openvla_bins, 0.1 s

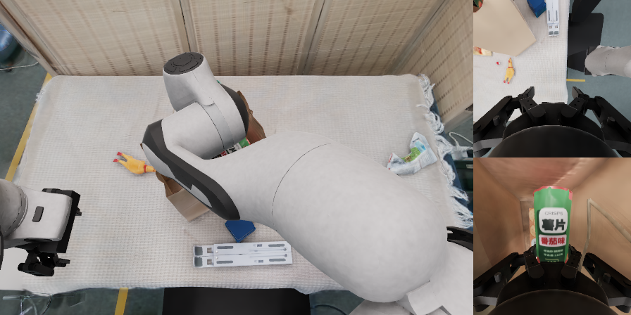R -60 17 755, 9 53 84, 50 71 -50, 62. L -327 156 566, 2 42 91, -2 91 -42, 85. Camera 871, -1 -39 -92

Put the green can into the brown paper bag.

128 132 138 128 128 128 66 128 128 128 128 128 128 255
